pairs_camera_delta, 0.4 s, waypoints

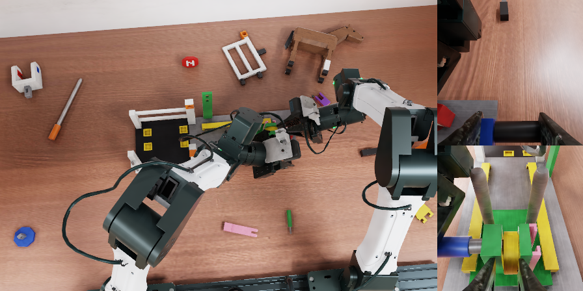R 161 -42 912, -88 22 42, -7 -94 34, 15. L 169 30 881, 84 10 53, 9 94 -32, 37. Camera 910, 1 -33 -94

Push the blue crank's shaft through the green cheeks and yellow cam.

R: position x=-1 y=-1 z=+1 rotation rx=+0.5 ry=-0.4 rz=+0.2 grip=-1 | L: position x=+0 y=+1 z=-2 rotation rx=-0.2 ry=+0.3 rz=+0.3 grip=-13
